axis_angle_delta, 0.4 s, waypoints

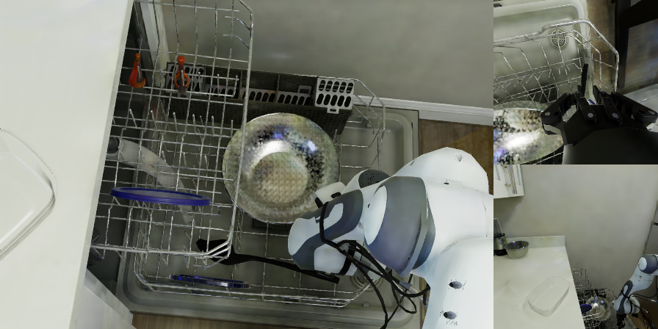R 424 -13 -519, -18 14 -97, -94 28 21, 34. Camera 146 202 852, 34 -4 -94, -1 -100 4

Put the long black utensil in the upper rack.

position: -1.4 1.0 -6.9; rotation: 0.16 0.22 -0.96 1.9; gripper: 3.3
